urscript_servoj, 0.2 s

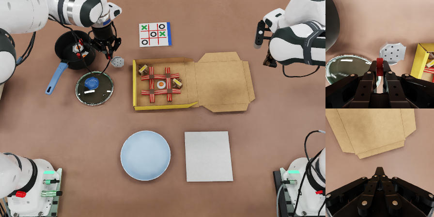R joints 2 -10 19 -147 4 138 -59, 412 -377 176, 2 -1 -100, 97 -24 2, 0. L joints -28 27 1 -110 -8 124 -24, 506 259 95, -23 -1 -97, 4 -100 0, 12. Camera -108 16 1032, 36 1 -93, 0 -100 -1
servoj([0.0278, -0.1820, 0.3249, -2.5688, 0.0714, 2.4016, -1.0311]) # right
rq_move(255) # right
servoj([-0.4908, 0.4683, 0.0256, -1.9114, -0.1412, 2.1720, -0.4131]) # left
rq_move(219) # left

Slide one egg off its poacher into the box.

servoj([-0.4916, 0.4746, 0.0261, -1.9020, -0.1400, 2.1682, -0.4160]) # left
rq_move(255) # left
